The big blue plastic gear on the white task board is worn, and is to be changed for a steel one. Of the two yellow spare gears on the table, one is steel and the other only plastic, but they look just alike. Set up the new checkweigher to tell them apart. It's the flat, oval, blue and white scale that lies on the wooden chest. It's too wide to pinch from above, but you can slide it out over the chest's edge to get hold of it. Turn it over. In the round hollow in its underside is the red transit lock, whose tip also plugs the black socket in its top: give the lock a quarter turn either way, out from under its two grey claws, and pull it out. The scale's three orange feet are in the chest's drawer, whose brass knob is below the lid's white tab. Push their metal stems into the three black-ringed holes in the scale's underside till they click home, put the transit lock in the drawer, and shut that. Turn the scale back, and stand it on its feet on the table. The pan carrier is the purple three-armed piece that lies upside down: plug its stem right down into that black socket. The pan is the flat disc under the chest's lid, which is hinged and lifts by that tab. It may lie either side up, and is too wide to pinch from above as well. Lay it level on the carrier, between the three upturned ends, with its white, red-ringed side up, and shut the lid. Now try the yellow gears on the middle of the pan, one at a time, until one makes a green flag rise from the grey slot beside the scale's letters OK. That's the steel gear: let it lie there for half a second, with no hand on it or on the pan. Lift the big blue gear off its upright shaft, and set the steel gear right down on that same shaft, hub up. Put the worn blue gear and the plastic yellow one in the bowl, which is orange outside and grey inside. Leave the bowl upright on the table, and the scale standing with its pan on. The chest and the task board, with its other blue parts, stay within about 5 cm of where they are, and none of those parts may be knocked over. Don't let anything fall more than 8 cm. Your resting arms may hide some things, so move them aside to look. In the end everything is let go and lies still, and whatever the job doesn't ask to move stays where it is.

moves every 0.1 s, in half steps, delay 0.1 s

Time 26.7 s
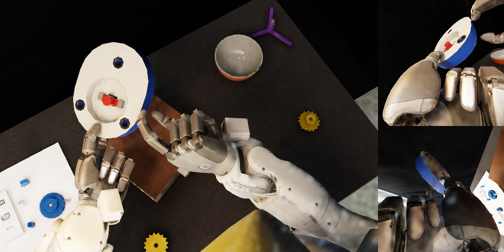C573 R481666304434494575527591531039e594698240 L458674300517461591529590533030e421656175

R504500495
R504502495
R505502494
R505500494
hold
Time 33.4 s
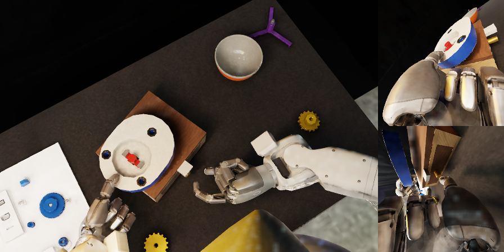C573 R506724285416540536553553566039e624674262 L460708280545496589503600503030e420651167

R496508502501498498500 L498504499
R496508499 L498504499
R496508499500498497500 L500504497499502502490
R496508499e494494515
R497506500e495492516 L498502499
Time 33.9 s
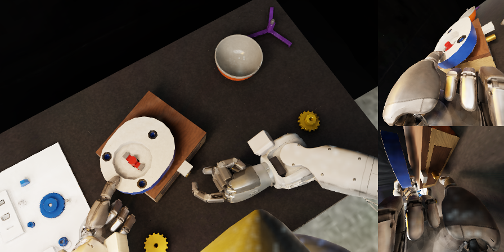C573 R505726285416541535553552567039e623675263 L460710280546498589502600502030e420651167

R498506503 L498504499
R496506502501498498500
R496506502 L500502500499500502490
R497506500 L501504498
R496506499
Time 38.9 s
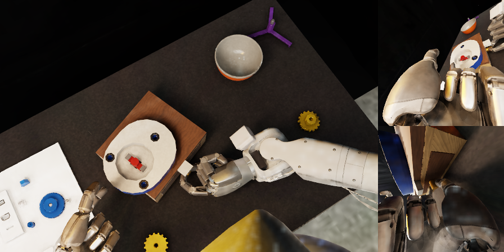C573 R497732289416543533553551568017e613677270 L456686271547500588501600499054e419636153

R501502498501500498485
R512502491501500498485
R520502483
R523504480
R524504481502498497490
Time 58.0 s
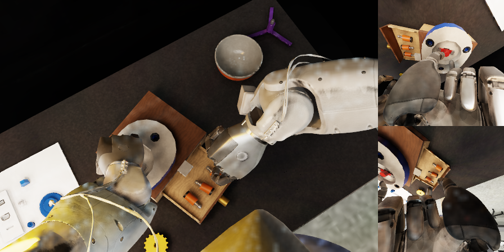C573 R517702288479597514578508562028e607615294 L468706291488599502467494594025e455591228

L500508500
L500506500
L502506501
L502508501498500499500
L502508501
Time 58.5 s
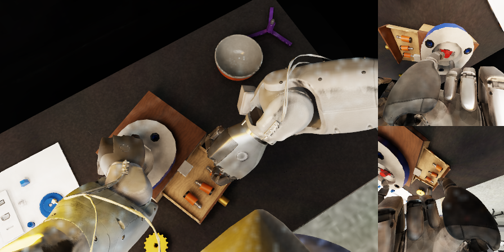C573 R517702288479597514578508562027e607615294 L468708291488599502467494594025e455592229

L501508498
L501508498
L502506501
L502504501
L500506500
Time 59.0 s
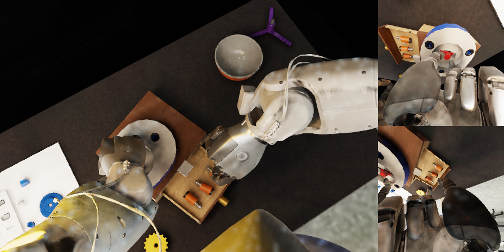C573 R517702288479597514578508562027e607615294 L468710291488599501467495594025e455594230

L500508500
L500508500
L502506501
L502506501
L500508500
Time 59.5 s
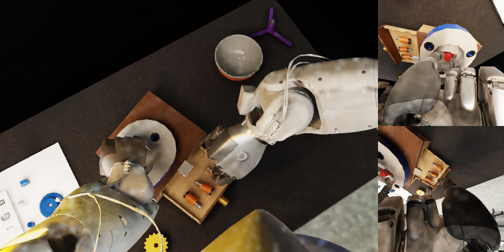C573 R517702288479597514578508562027e607615294 L468712291488599501467495594025e455595231

L500508500500500500494
L500506500500500500494
L500506500
L500506500
L500504500
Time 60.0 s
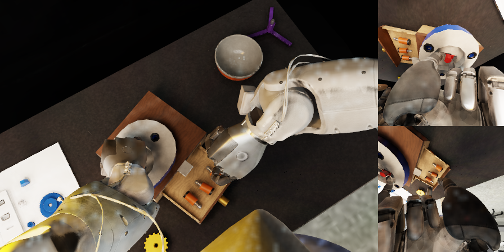C573 R517702288479597514578508562027e607615294 L468713291488599501467495594020e455596231

hold
hold
hold
L500500500500500500481
L500500500500500500481
L500500500500500500487
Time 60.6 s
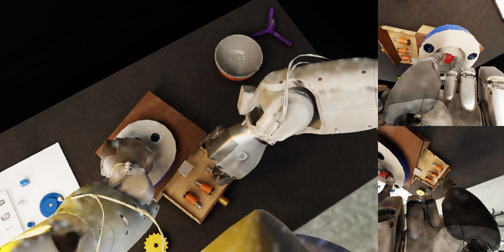C573 R517702288479597514578508562027e607615294 L468714291488599501467495594016e455597232

L500500500500500500487
L500500500500500500487
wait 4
L500500500500516500490
L500504500500532500490
L500504500498536499490
L498502499498536499490e471506485
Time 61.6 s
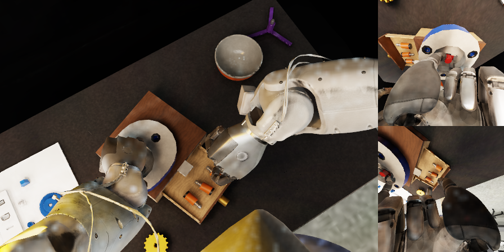C573 R517702288479597514578508562027e607615294 L468714292488599503482495598016e454597231

L500500497500534500490e463508482
L500500497500534500490
L498500499498536499490
L498500499498534499490
L498504499500534500490e474516491
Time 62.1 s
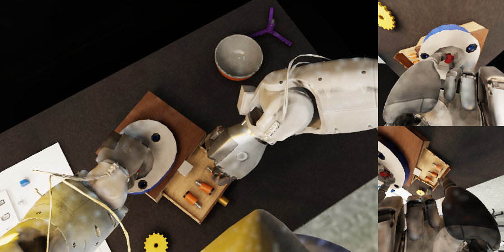C573 R517702288479597514578508562027e607615294 L468714291490599506516495599016e449598229

L500508500500536500490e472520491
L498506499500534500490
L498500496500534500490
L499498494497534500490
L500498497497534500490
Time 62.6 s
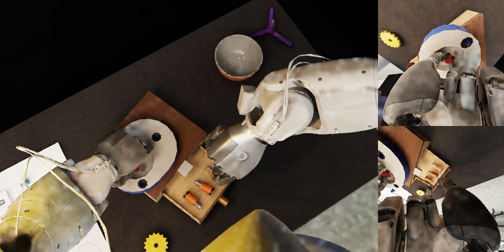C573 R517702288479597514578508562027e607615294 L468714292493599510548495588016e446601228

L500500500500536500490e485518496
L498504499500536500490e484524498
L497506500501534498490
L500506500500536500490
L501504498499536502490
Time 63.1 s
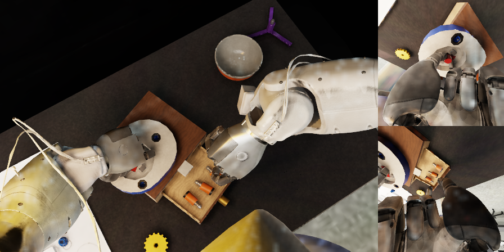C573 R517702288479597514578508562027e607615294 L468714292497599512575494566016e444606228

L500500497500534500490
L500498497500534500490e488524499
L500498497499536502490e488528499
L498500499498520499490
L500504500
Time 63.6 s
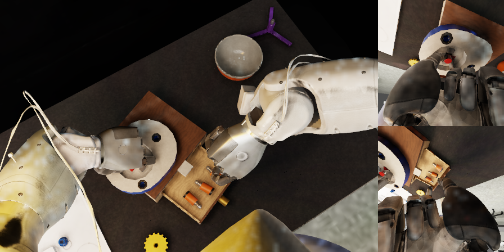C573 R517702288479597514578508562027e607615294 L468714291500599512591495540016e443612229

L500506500
L501504498
L500500500
hold
hold
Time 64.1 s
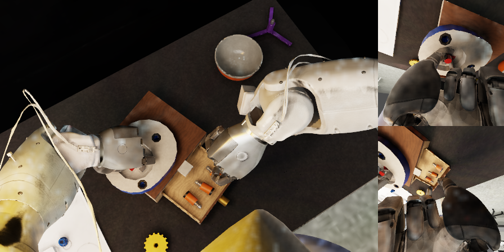C573 R517702288479597514578508562027e607615294 L468714292501599512592494539016e443612229

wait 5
L500492500
L500482500
L500478500
L500480500
L495466496494488495490
